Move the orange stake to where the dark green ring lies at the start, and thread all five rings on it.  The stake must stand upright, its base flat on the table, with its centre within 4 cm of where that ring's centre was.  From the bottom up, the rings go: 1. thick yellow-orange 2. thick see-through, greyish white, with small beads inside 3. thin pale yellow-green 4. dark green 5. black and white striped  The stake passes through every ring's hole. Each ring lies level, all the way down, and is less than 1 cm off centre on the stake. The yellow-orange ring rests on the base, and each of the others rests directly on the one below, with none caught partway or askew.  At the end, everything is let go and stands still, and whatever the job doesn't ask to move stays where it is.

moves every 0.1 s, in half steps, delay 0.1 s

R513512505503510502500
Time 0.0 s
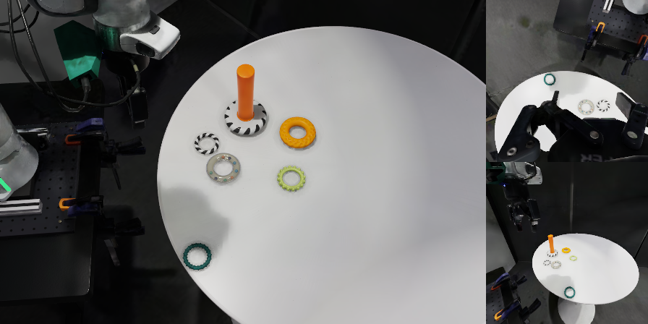C559 R449720408494598482465515592088e336634427

R527524509506520506500
R561550522515542513500
R592570528521560519500
R624588533527576525500
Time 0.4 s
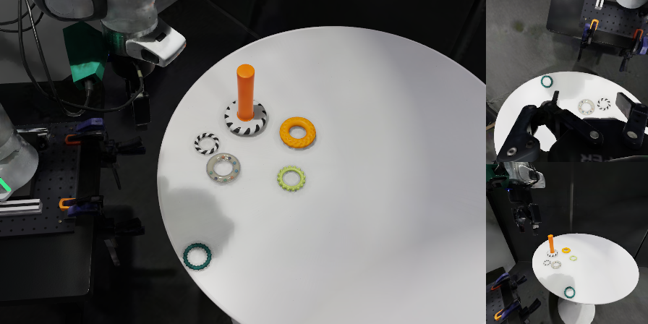C559 R451724410490599487475510596088e342633427

R645604533530586531500
R657612533531592534500
R662614531533594535500
R663612534531594534500
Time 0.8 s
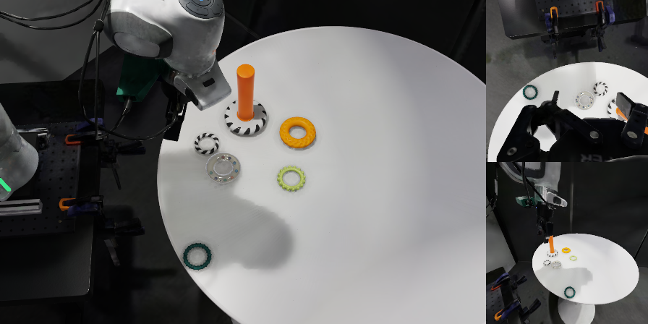C559 R468738417477597510517494598088e372631426

R660608535533594535500
R656602537533592535500
R654598538533592535500
R651598539533590535500
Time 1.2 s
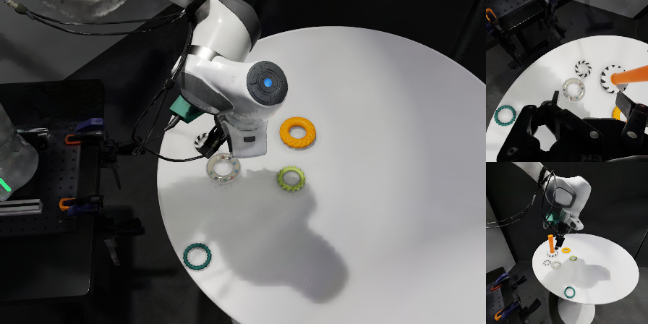C559 R490756423475589538562484577088e403640423

R651598539535590536500
R650596540536590534500
R650596540537590533500
R636584537533582531500
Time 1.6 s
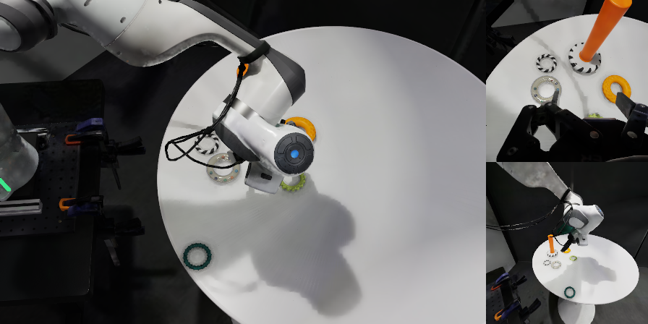C559 R510772429487577562592487536088e422655419

R625576531531578527500
R603562529525560521500
R584550530519546515500
R564546533513528510500
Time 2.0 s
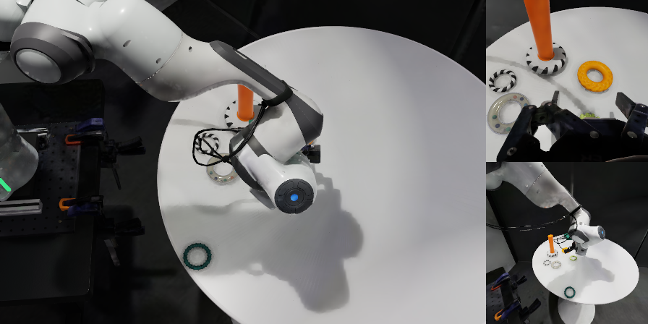C559 R524785434502567574600497500088e431669416

R552544537508518507500
R541536533505510503500
R532530528503508502500
R525516517502506501500
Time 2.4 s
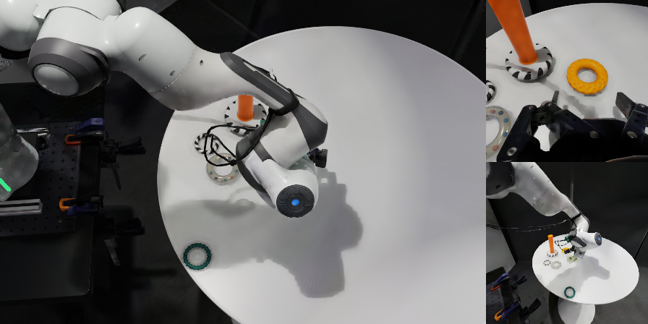C559 R529793439506565576600500492088e435675416

R522506510
R520498505
R519494504
R517494503
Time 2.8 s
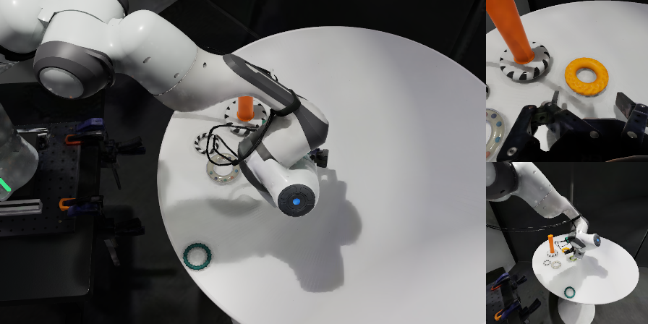C559 R530795440507565576600500492088e436676416

R514496504
R514496504
R514496504
R514496504
R514496504
R514496504
R512498503
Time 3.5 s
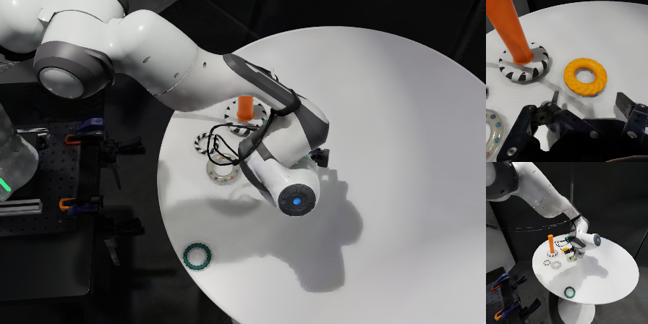C559 R531794440507565576600500491088e436677416

R510500503
R505502503
R503502502
hold
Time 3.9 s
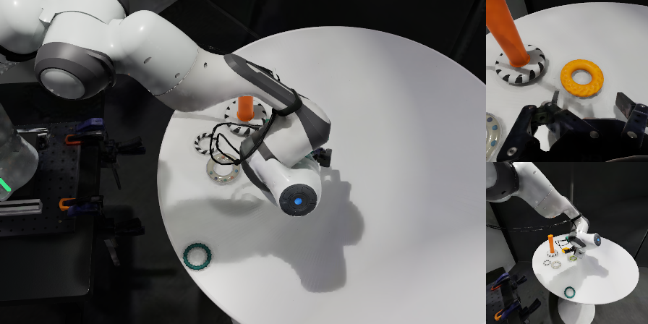C559 R532794440508565576599500489088e436677416

hold
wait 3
R498510508
R499522518
R501534526
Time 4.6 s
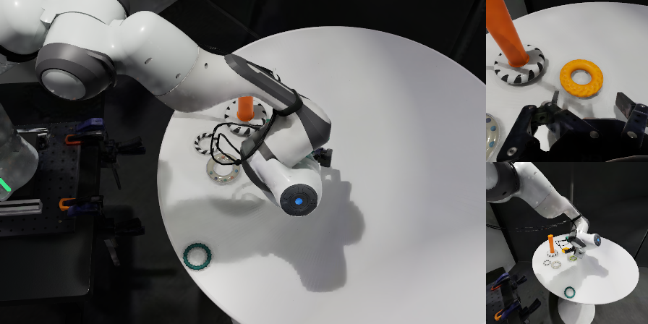C559 R533794440508564576599500489088e436678416

R502542533
R503538534
R504532533
R506522529
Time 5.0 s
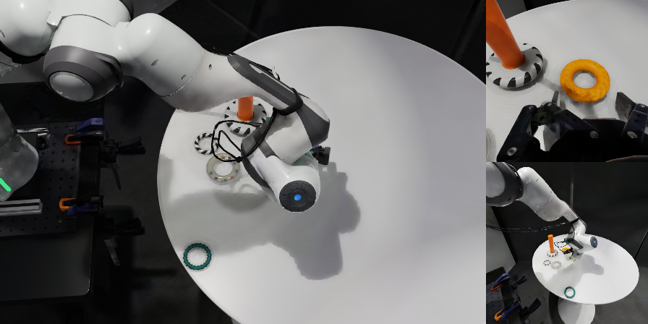C559 R532800446508565576599501489088e438680418

R505514528
R505508524
R504506521
R504504514
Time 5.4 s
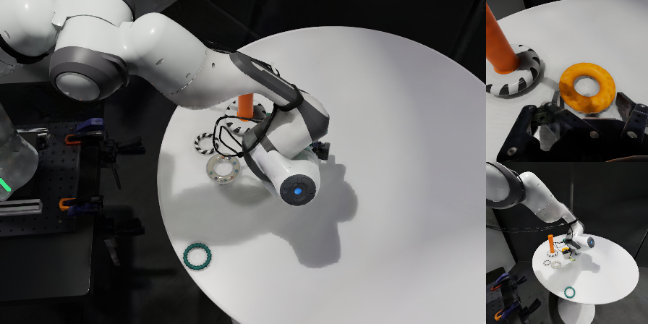C559 R533802450508565576599501489088e439682419

R503502506
hold
hold
hold
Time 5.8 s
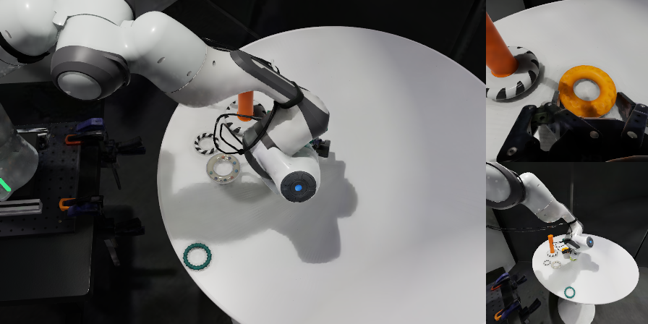C559 R533802451508565576599501489088e439682420

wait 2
R498500499501498498460
R498500499501498498460
R498500499501498498460
R498500499501498498460
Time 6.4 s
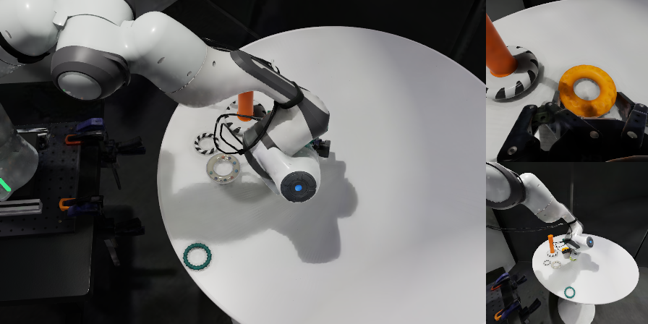C559 R534802451508565576599501489087e439682420

R498500499501498498460
hold
hold
hold
